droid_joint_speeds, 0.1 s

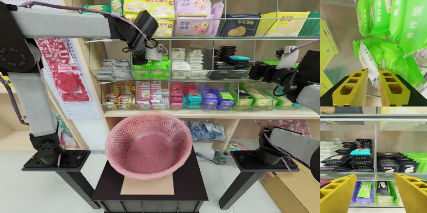R joints -31 30 22 10 -30 -1, 267 -460 290, 100 -1 2, -1 -100 3, 78. L joints -57 102 101 -41 -51 56, 357 93 320, 91 5 -42, -42 0 -91, 20. Camera -251 -1 428, 83 0 -55, 0 -100 0

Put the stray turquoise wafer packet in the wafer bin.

[0.72, 0.00, 0.40, -0.41, 0.65, -0.01, 0.17, -0.01, 0.05, 0.14, -0.15, -0.04, -0.05, 0.85]
